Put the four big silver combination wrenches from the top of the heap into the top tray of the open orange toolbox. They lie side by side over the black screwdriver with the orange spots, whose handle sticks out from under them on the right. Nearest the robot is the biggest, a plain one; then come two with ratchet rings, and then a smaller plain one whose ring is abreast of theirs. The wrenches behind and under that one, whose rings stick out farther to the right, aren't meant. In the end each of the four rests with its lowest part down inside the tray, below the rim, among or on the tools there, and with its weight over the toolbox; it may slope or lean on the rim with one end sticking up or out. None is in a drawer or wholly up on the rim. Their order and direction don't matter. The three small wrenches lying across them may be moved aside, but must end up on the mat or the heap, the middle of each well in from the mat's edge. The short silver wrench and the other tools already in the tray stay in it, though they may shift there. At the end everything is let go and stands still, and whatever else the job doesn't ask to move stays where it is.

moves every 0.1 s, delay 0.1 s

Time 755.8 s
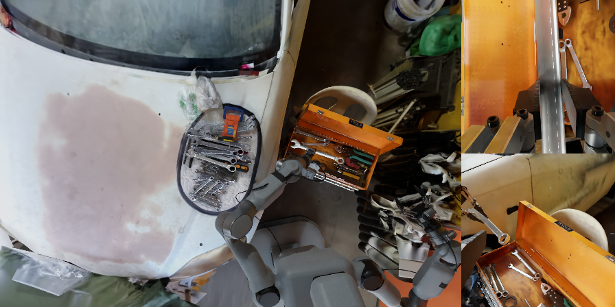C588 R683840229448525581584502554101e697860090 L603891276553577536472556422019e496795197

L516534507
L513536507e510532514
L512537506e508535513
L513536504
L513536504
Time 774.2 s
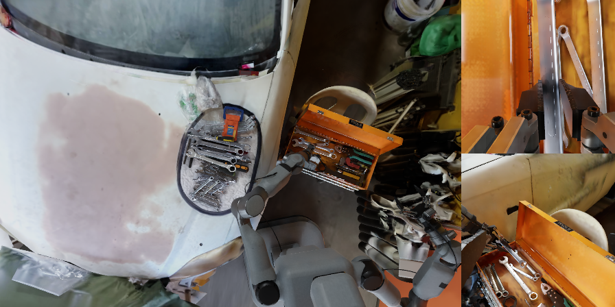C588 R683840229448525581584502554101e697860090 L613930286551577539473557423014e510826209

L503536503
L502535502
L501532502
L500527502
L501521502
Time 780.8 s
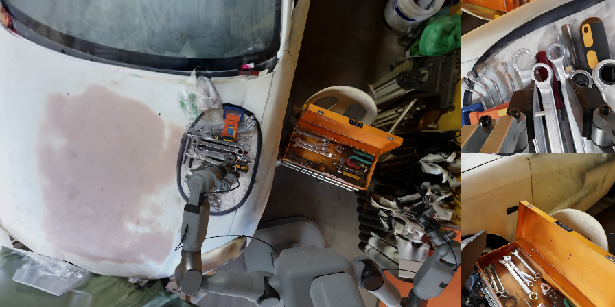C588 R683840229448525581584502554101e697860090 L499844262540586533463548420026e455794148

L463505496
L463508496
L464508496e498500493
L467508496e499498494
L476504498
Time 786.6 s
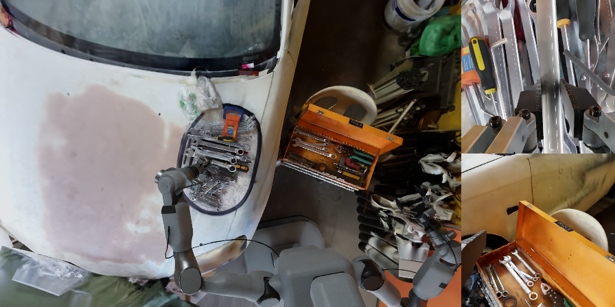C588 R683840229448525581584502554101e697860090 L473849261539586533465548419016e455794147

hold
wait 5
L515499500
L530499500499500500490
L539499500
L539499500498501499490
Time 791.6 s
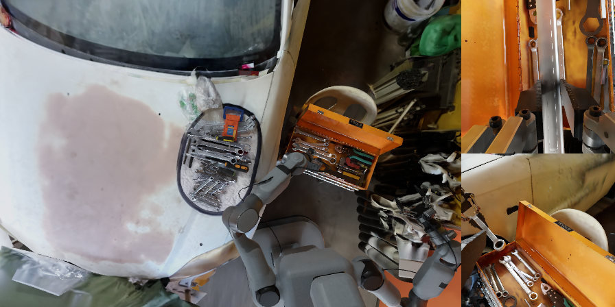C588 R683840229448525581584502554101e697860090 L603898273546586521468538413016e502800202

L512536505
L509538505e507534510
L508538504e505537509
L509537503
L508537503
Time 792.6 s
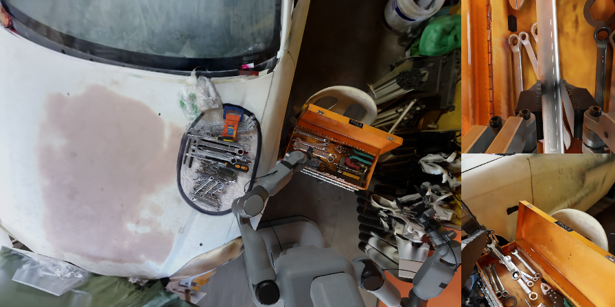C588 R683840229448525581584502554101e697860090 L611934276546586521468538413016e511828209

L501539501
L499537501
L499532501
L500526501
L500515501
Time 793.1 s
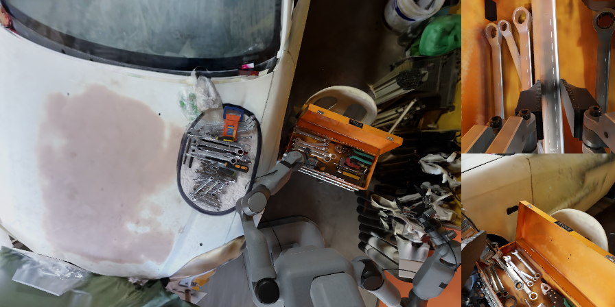C588 R683840229448525581584502554101e697860090 L611950277546586521468538413016e515839210

L500513500
L500513501
L500514499
L500512500
L500509500
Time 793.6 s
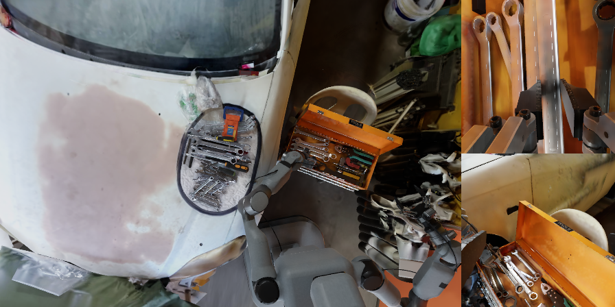C588 R683840229448525581584502554101e697860090 L611955277546586521468538413016e517843209

L500509500
L500508500
L501508500
L501508499
L501507499
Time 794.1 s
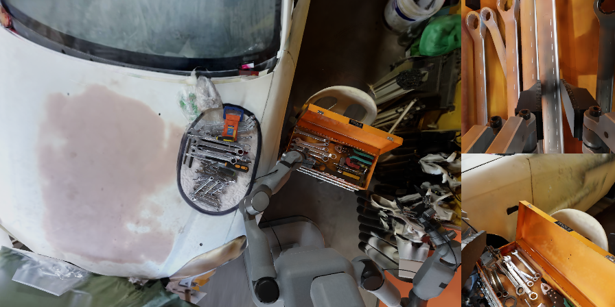C588 R683840229448525581584502554101e697860090 L611958278546586521468538413016e518845209

L500504499
L500502500
hold
L500502500
L500502500
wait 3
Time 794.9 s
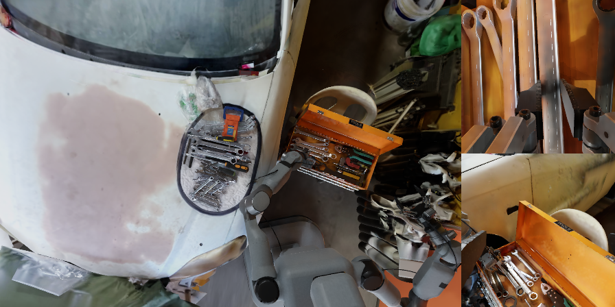C588 R683840229448525581584502554101e697860090 L611960278546586521468538413016e519846209

hold
L500500500500500499514
L500500500500500499507
L499500500500500500505
hold
hold
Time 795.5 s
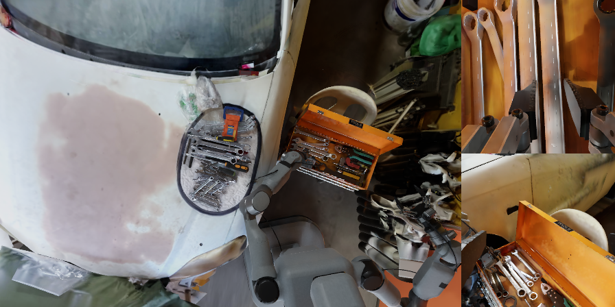C588 R683840229448525581584502554101e697860090 L612960278546586521468538413023e519846209

hold
L493490497
L487479494
L490457496
L497443495
L497435496
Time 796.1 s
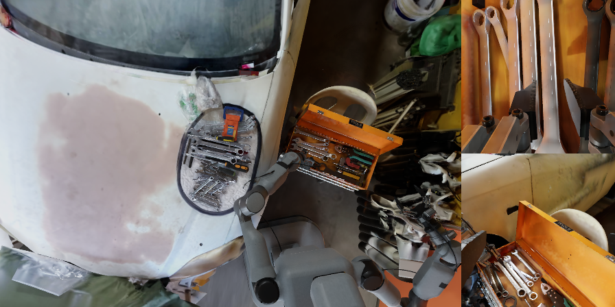C588 R683840229448525581584502554101e697860090 L607949276545587521469538413023e511838209

L491437495
L483440496501500501500
L479441495
L472445494501500501500e466473484
L466449495501499502500e465476481
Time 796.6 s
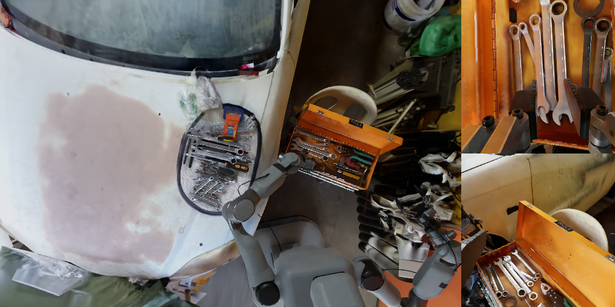C588 R683840229448525581584502554101e697860090 L599920274544587522468538413023e498818204

L463453495501499501500
L461455495501499502500
L457457495
L457458495501499502500
L456458496502498502500
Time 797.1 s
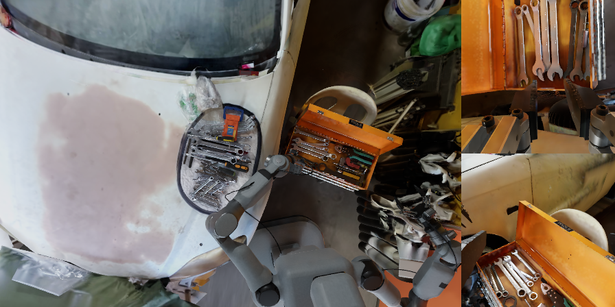C588 R683840229448525581584502554101e697860090 L578898271541588523469537412023e482806193

L457458495502499502500
L457459495501499502500
L456459496501499503500
L456459496501499503500
L456459496502498502500
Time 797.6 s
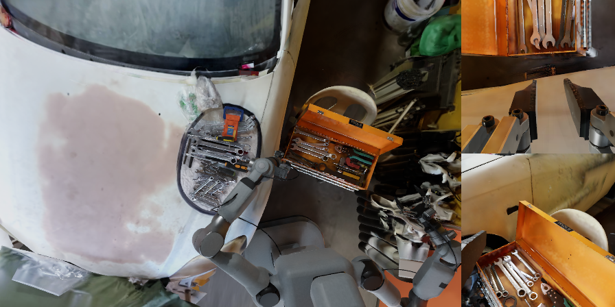C588 R683840229448525581584502554101e697860090 L556877268536590525470537412023e471797178

L455459497502498502500
L455459497501498502500
L454459498502498502500
L453459499502498502500
L458467499
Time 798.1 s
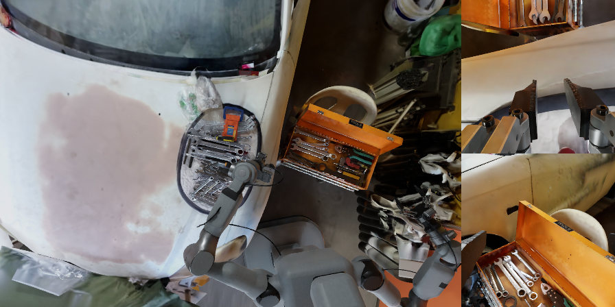C588 R683840229448525581584502554101e697860090 L533857265532591528470537412023e464792165

L464475501501499501500
L467481500501498502500
L467484500
L465487500
L463489501e499492488
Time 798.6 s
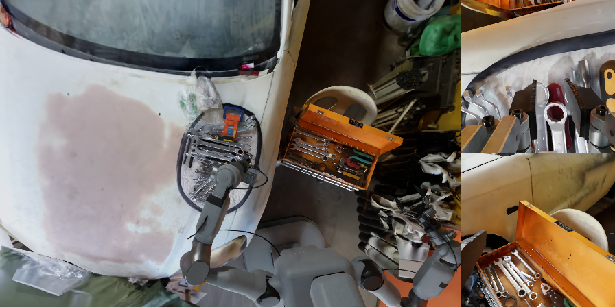C588 R683840229448525581584502554101e697860090 L515847264529591529471537412023e461790158

L463493502e500491489
L460495502501498502500
L461498501
L463500502
L462503503
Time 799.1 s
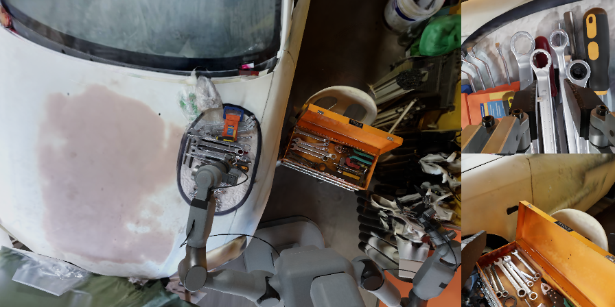C588 R683840229448525581584502554101e697860090 L497844265528591530471538412023e459789153

L462506502e501496497
L462507502e502494498
L461506503
L464506503
L477505501
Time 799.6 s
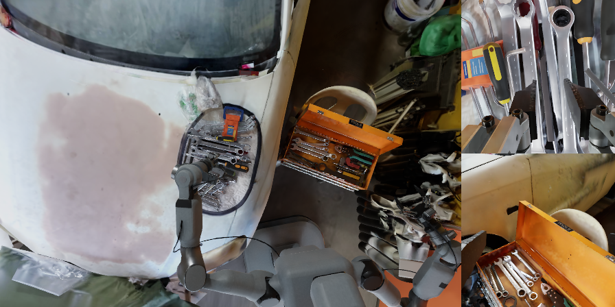C588 R683840229448525581584502554101e697860090 L479846265528591530471538412023e459789152

L481505501e504494502
L481504501e505492503
L477503501
L482502501
L488503501
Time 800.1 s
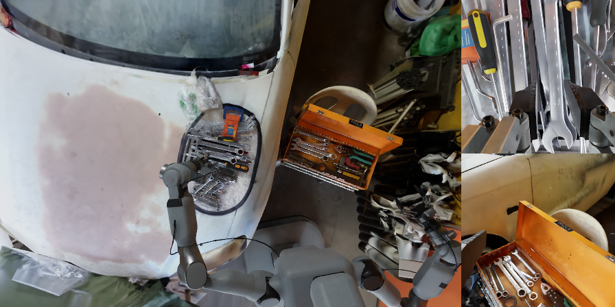C588 R683840229448525581584502554101e697860090 L469848266528591530472538412023e460788153

L490503501
L492502501e505494504
L494502501e505493503
L493501500
L494500501
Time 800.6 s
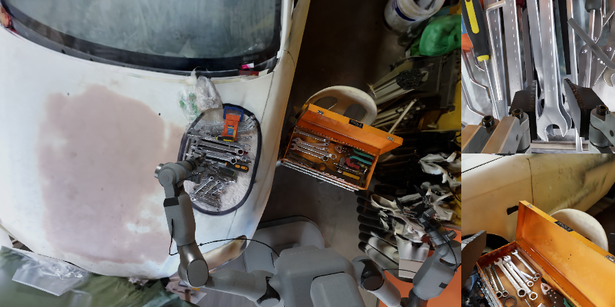C588 R683840229448525581584502554101e697860090 L465849266528591530472538412023e461788155

L494500501
L494502500
L497502500
Le503496502
Le503495502
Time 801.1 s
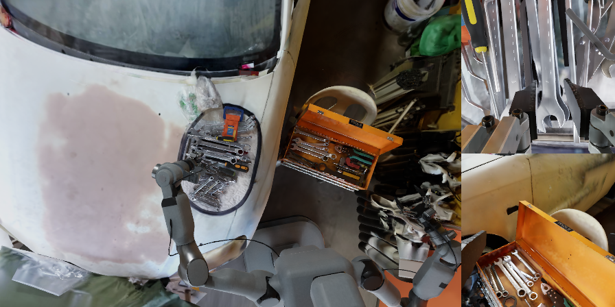C588 R683840229448525581584502554101e697860090 L463849266528591530472538412023e461788155

hold
hold
L501498501
hold
L503508504
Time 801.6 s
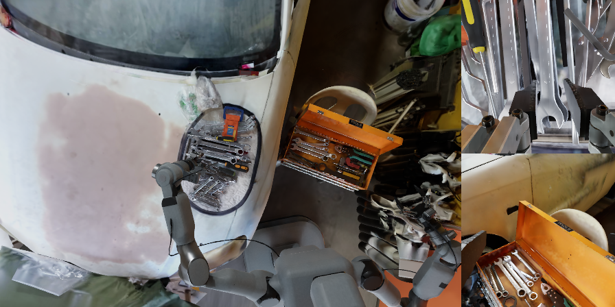C588 R683840229448525581584502554101e697860090 L463850266528591530472538412023e461787155

L505516505
L506521503
L505518502
L503512500
L503510500
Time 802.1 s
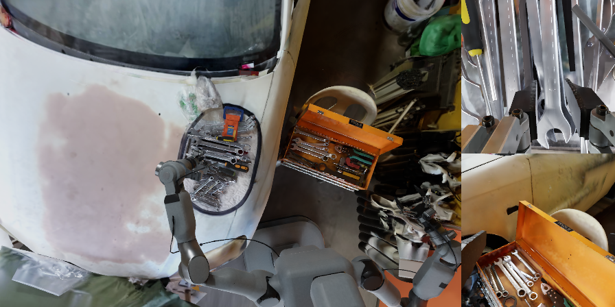C588 R683840229448525581584502554101e697860090 L465855268528591531472538412023e461788156

L503509501
L502510501
L502509501
L502509500
L502509500
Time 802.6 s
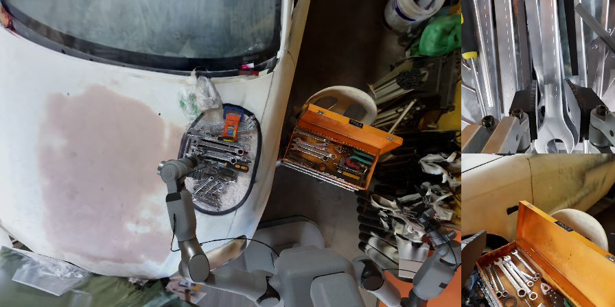C588 R683840229448525581584502554101e697860090 L466858269528591531472539412023e461789157

L502508500
L502507500
L501505500
L501504499
L500503499
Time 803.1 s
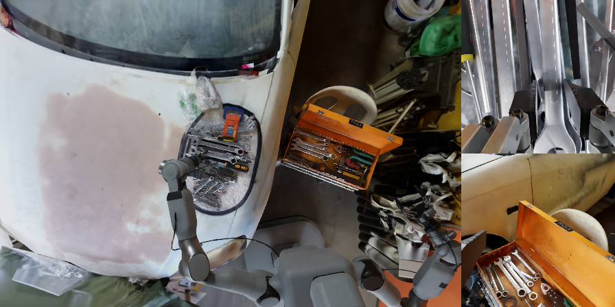C588 R683840229448525581584502554101e697860090 L466860270528591531472538412023e461789158

L500503499
L500503499
L500503499
L500502499
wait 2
L500501499500499499477
L500501499500499499477
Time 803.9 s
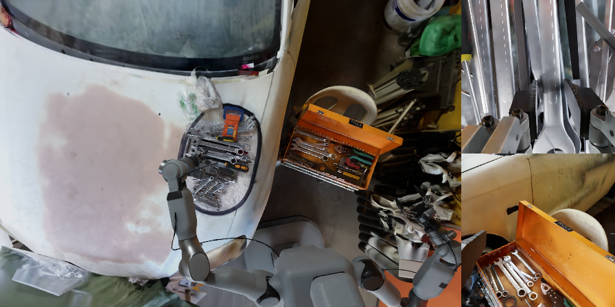C588 R683840229448525581584502554101e697860090 L466860270528591531472538412019e461789158

L500502498500500500486
L500502498500500500486
L500502498499500500486
L500497499
L499492499
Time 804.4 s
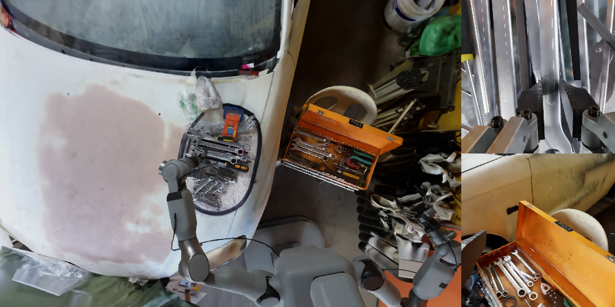C588 R683840229448525581584502554101e697860090 L466860270528591531473539412015e461789157

L499472500
L500453502
L499460506503500500490
L500477508504500500490
L499493503
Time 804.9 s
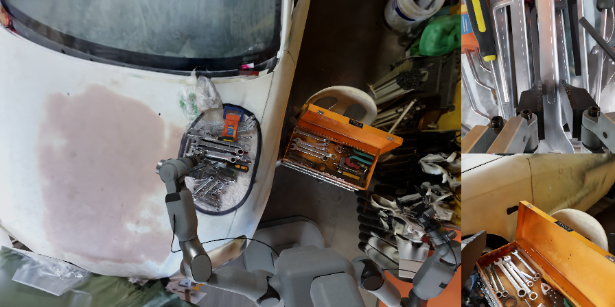C588 R683840229448525581584502554101e697860090 L466850269528591529472537411015e463786158

L500494503
L501494503
L500494503
L501495503
L501496502
L501498501
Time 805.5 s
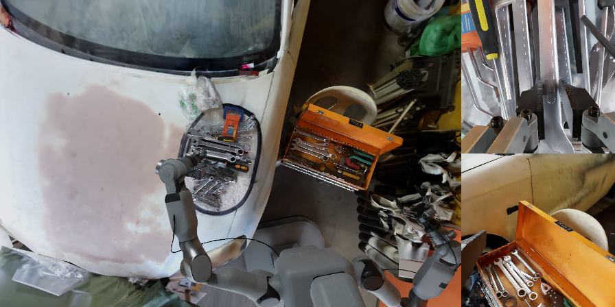C588 R683840229448525581584502554101e697860090 L466849269528591530472537412015e463786158

hold
hold
hold
L515499499500500499490
L530499498500499497490
L538499497499500497490
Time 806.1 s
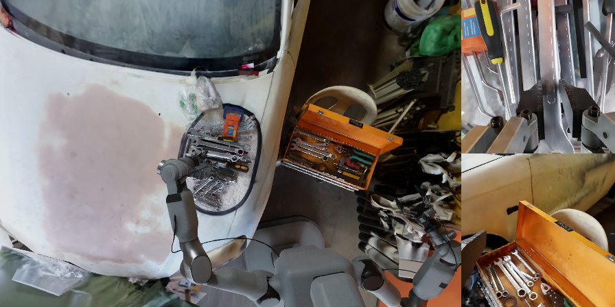C588 R683840229448525581584502554101e697860090 L470848270529591531473538412015e463785158

L537500495498501497490
L538499496
L538499497499501498490
L539499496499501497490
L539499496499500497490e508487498
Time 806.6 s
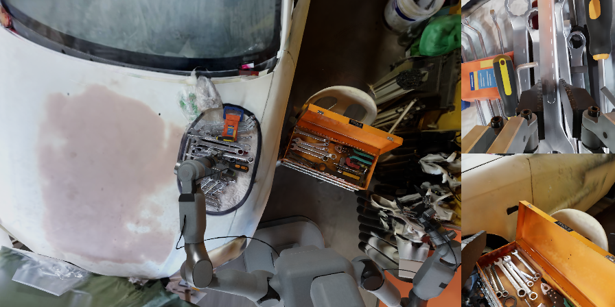C588 R683840229448525581584502554101e697860090 L488848269533590529475538411015e464782156

L538499496e509485499
L536500495499500499490
L536501495498500497490
L537501496498501497490
L538499497499501498490
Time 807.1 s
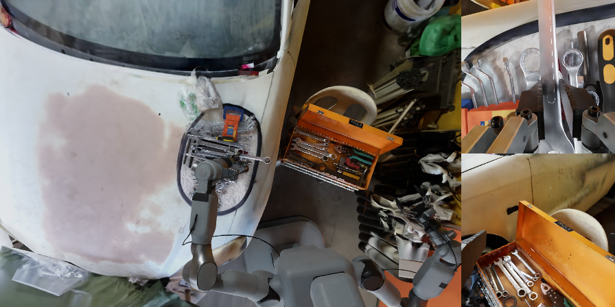C588 R683840229448525581584502554101e697860090 L507847267537589528477538410015e467778156

L538499496499500498490
L538499496499500497490
L537500496499501497490
L537501496
L537501496499500498490
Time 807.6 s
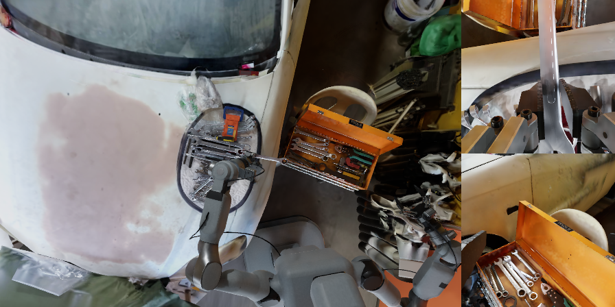C588 R683840229448525581584502554101e697860090 L525846267541587527479538410015e471775158

L538502496498501497490
L537503497499501497490
L536506498499500498490
L536508497498500498490
L537509498
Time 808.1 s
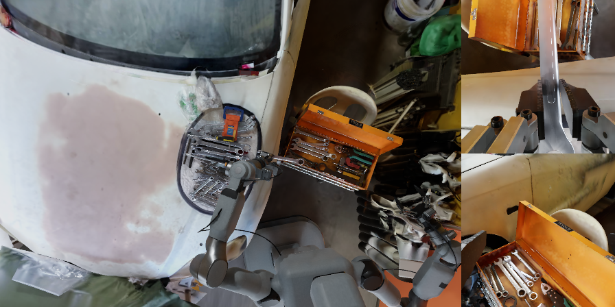C588 R683840229448525581584502554101e697860090 L544847266545586526481537409015e475773162

L536509498498500498490
L536511498e507504515
L535513499499501498490e507506516
L536514499499501497490
L534516500
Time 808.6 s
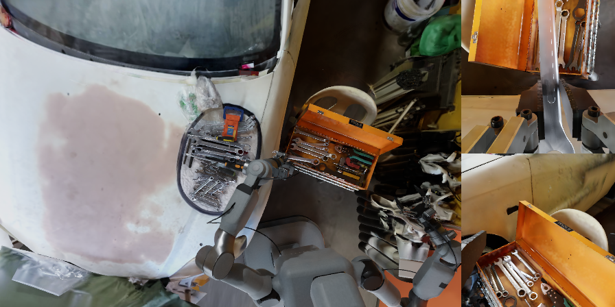C588 R683840229448525581584502554101e697860090 L562852266548584525482537409015e480773169

L533519500499500499490
L533520500498501499490
L530522501
L528523504499500498490
L527524504e510513520
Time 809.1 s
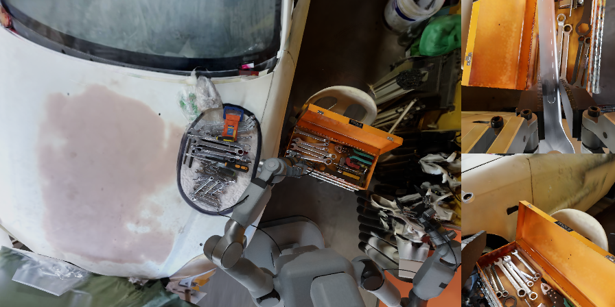C588 R683840229448525581584502554101e697860090 L578860268550583523483536408015e487775178

L526527504
L525528505
L523528506
L520530507
L520532507
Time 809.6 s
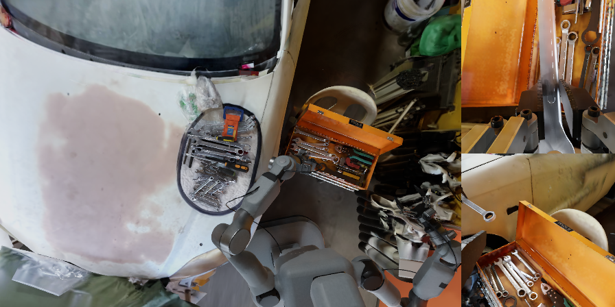C588 R683840229448525581584502554101e697860090 L590873271551583523483536408015e493781188

L518532507e509524520
L517533507e508527520
L519532507
L519532506
L517533506
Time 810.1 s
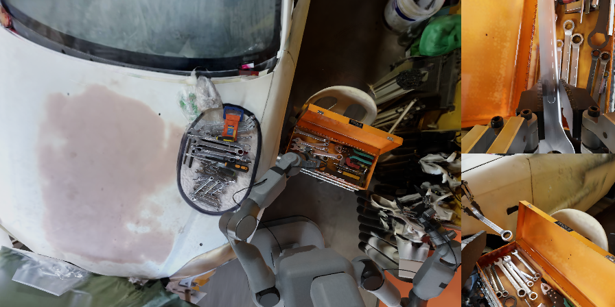C588 R683840229448525581584502554101e697860090 L599887274551583523483536408015e499790197

L515535507e508531516
L513536506e507535515
L514535505
L513535505
L511536505
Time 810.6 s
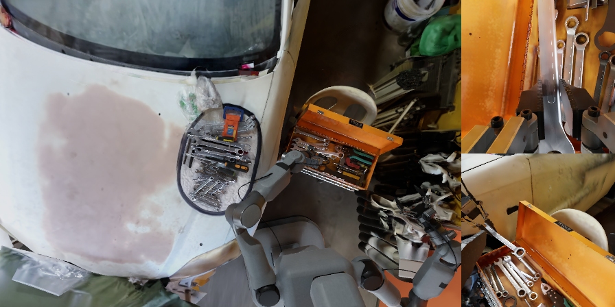C588 R683840229448525581584502554101e697860090 L607905277551583523483536408015e505805205

L507538504e505536509
L506539503e503540507
L507538501
L506538502
L504538502
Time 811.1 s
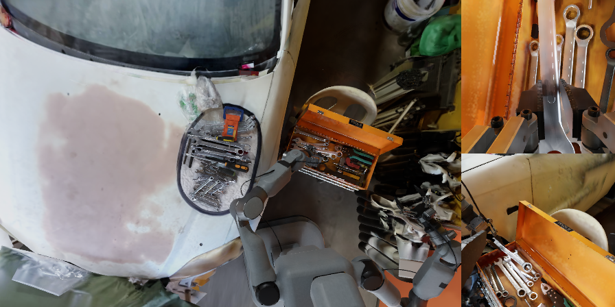C588 R683840229448525581584502554101e697860090 L611923279551583523483536408015e509820209

L500540501e505534502
L500540501e504536500
L501539500
L502537500
L500524500
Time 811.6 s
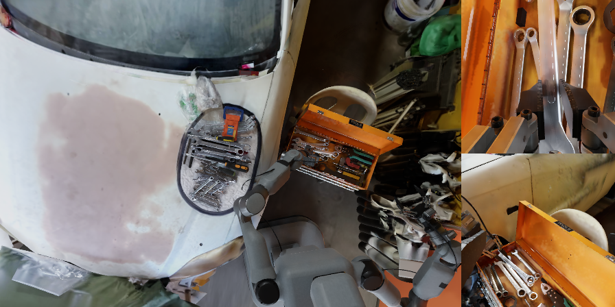C588 R683840229448525581584502554101e697860090 L612941280551583523483536408015e512834210

L499521500
L500519502
L500522499
L499519499
L499515500
